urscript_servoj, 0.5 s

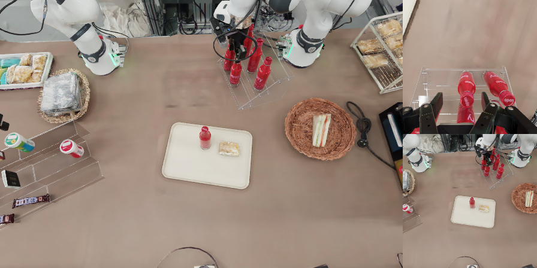R joints -31 -22 -34 -147 -17 126 19, 163 -378 228, -2 -1 -100, -95 -30 2, 62. Camera 806 -494 950, -37 -3 -93, 0 100 -4
servoj([-0.5471, -0.3864, -0.5910, -2.5624, -0.3000, 2.2068, 0.3334])
rq_move(67)

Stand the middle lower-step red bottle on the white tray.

servoj([-0.5847, -0.4827, -0.5908, -2.6429, -0.3327, 2.1995, 0.3327])
